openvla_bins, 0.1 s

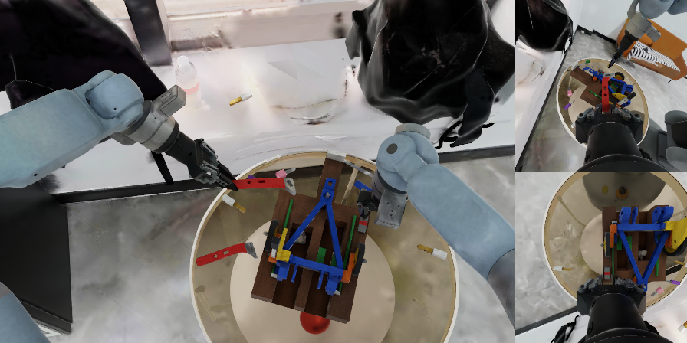R 242 103 1112, -1 40 92, -96 -26 10, 24. L -48 25 1046, 67 49 56, 12 67 -74, 19. Camera 1232, 0 -40 -92

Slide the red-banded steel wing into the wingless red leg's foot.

128 129 129 128 128 128 58 128 128 128 128 128 128 0
